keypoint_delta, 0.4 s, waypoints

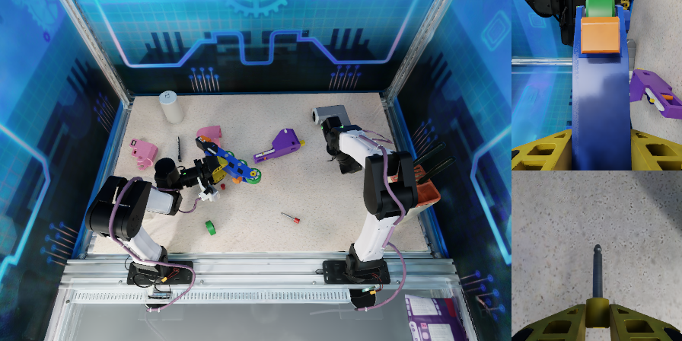R 339 876 518, 58 80 15, 13 9 -99, 14. L -111 790 465, 93 3 36, -2 100 -4, 33. Camera 951, -1 87 49, 100 2 0

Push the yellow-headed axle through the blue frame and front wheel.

R424403465381544489379543518 L500500500500487500500514499
